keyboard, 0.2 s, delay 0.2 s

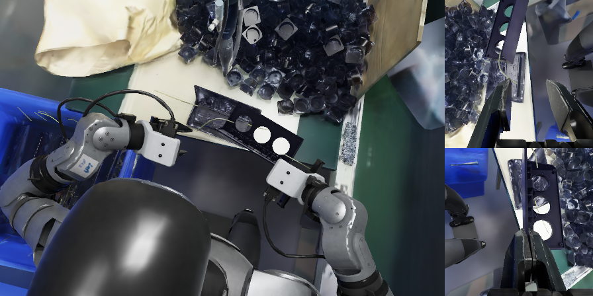R 114 590 96, -43 71 55, 51 -32 80, 2. L -81 566 146, 71 69 10, -27 41 -87, 41. Camera 757, -1 97 23, 100 1 0

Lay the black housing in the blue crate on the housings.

R> a4 f1 w2 q2 x2 L> a2 f1 k1 x1
